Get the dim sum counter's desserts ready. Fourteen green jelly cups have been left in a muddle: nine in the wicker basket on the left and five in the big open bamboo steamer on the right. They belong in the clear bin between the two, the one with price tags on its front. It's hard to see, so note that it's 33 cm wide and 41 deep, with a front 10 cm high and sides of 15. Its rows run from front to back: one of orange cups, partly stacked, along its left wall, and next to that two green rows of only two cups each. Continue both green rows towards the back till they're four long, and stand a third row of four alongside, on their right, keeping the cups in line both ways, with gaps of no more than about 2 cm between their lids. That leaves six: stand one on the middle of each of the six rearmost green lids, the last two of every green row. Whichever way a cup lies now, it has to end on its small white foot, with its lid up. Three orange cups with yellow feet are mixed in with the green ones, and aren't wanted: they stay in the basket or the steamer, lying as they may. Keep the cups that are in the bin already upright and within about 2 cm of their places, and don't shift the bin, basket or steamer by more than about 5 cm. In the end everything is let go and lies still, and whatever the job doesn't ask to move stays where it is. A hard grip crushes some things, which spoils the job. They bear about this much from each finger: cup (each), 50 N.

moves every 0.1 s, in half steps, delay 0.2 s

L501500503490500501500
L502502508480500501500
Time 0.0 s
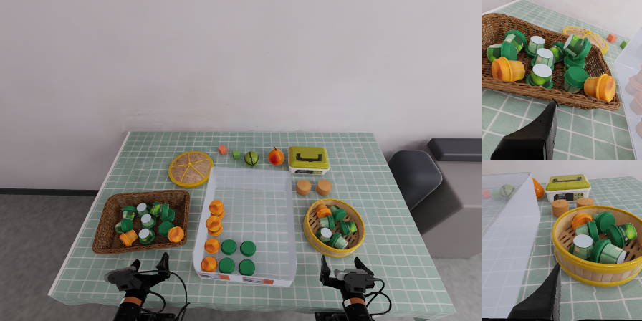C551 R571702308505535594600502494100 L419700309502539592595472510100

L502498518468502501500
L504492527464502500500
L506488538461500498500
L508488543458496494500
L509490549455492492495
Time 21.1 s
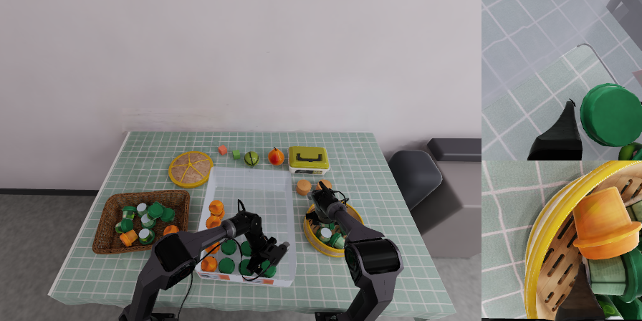C551 R576722346529595507595471487050 L516725305529588462435489425067

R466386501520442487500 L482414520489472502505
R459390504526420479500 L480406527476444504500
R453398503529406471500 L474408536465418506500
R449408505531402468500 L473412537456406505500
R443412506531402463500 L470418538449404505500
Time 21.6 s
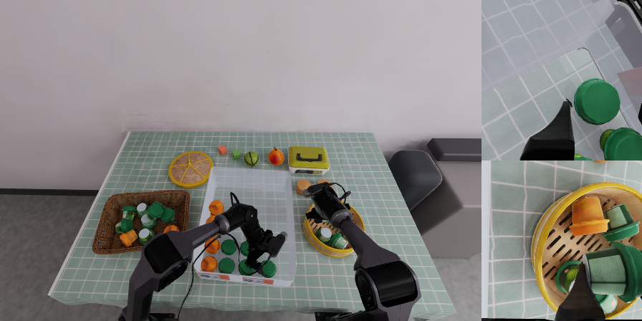C551 R571704346532592525592464513050 L514713308534586463449484415073

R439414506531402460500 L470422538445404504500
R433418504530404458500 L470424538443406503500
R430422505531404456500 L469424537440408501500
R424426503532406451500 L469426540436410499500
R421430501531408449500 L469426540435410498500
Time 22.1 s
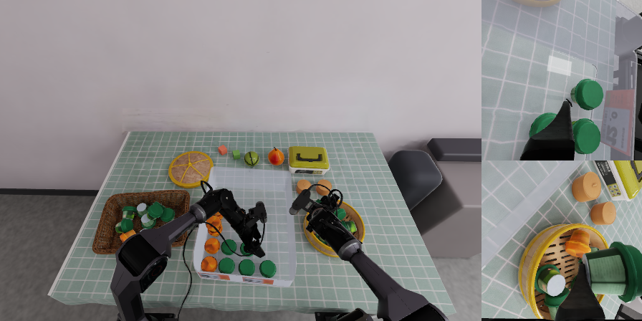C551 R560689346523576560555439557050 L508699318556577468514453413073

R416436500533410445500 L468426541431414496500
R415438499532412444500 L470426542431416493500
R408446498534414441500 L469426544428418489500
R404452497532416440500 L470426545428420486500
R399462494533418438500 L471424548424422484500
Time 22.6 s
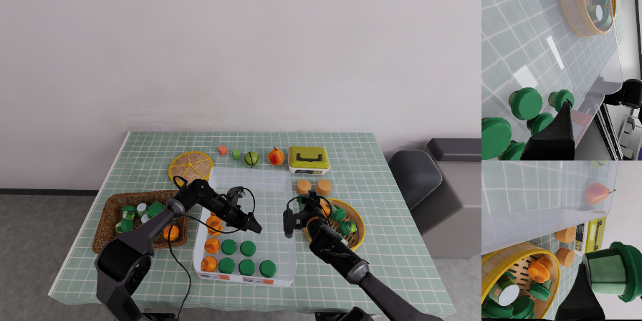C551 R545679347502559581489420559050 L502686328574564479555424465073

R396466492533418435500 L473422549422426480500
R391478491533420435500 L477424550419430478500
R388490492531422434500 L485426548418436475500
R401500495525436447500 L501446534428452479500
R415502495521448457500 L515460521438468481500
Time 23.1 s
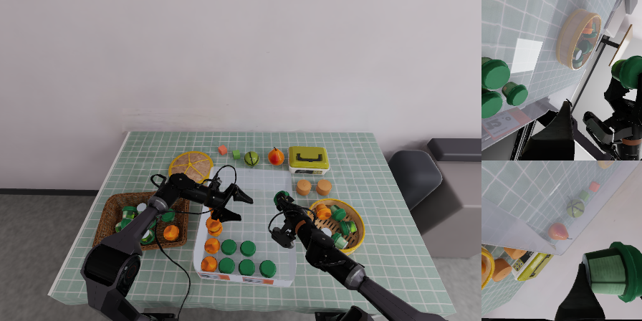C551 R525675346477547585430431519050 L497674340587549495547421539073

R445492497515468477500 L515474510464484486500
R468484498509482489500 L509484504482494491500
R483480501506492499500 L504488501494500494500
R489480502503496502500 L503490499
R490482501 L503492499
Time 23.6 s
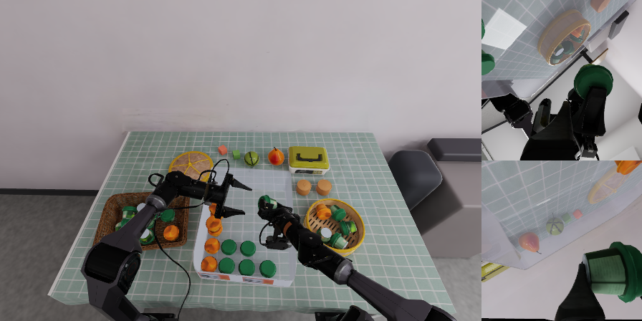C551 R514678345465547581414450491050 L498669343591540499530435570073

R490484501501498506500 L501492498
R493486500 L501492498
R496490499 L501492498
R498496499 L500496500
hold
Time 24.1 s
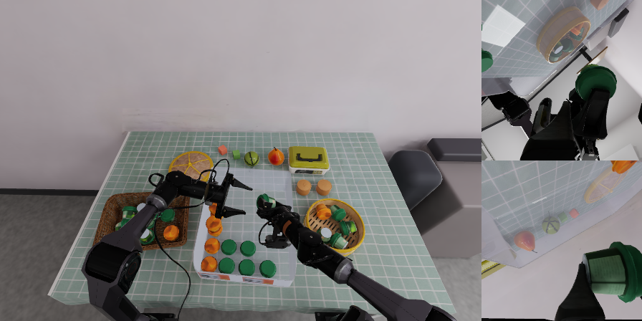C551 R513676346463546581414450489050 L498669343592539498529435570073

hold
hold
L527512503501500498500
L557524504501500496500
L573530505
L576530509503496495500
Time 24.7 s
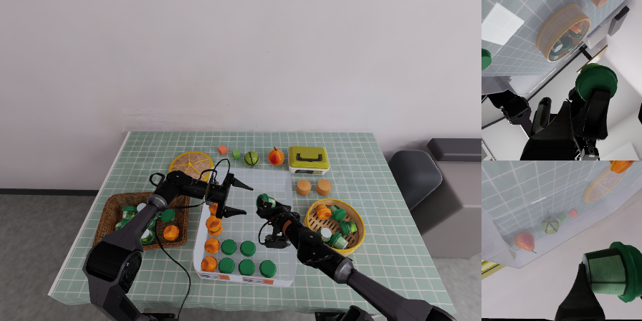C551 R512676346463546581414449489050 L500669343592538497529436571073

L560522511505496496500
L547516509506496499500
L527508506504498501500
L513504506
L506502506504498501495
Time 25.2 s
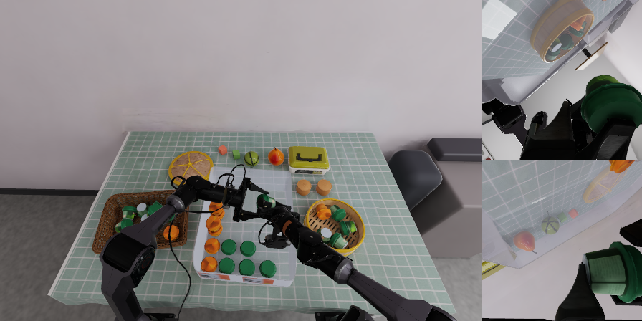C551 R512676346463546581415449490050 L513674343593536496528435571073

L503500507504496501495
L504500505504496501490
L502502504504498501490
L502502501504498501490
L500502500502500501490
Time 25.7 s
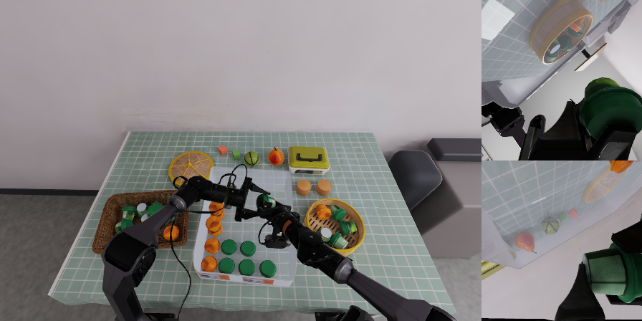C551 R512676346463546581415449490050 L514675344593536497527435571064

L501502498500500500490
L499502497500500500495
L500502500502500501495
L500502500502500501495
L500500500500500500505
